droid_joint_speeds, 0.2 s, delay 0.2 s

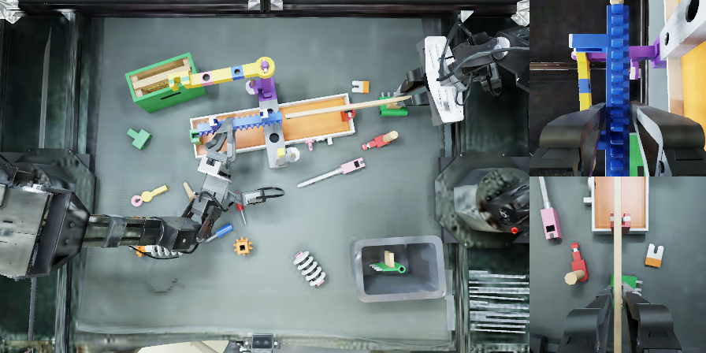R joints -59 -13 44 19 53 102, 198 -273 88, -5 26 -96, 99 17 0, 8. L joints -12 33 31 97 85 -65, 141 66 92, 94 -35 -1, 0 1 -100, 21. Camera -5 -7 717, 7 1 -100, 1 -100 0

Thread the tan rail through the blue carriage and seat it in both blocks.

[0.07, 0.05, -0.06, -0.03, 0.04, 0.10, 1.00, 0.00, 0.00, 0.00, 0.00, 0.00, 0.00, 1.00]
